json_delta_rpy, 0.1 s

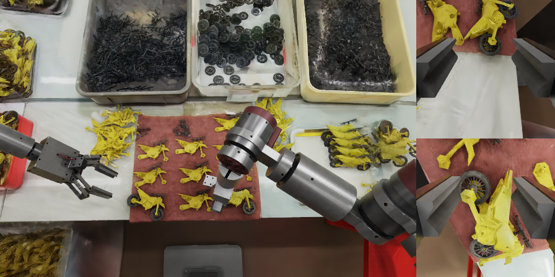R 357 -71 44, -7 2 -100, 93 -36 -7, 46. L 385 241 95, -27 -58 -77, -95 4 30, 51. Camera 282 -30 820, 31 -1 -95, -2 -100 0

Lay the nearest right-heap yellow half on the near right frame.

{"right": {"position": {"x": 0.2, "y": 0.0, "z": -0.9}, "grip": 0.43}, "left": {"grip": 0.63}}
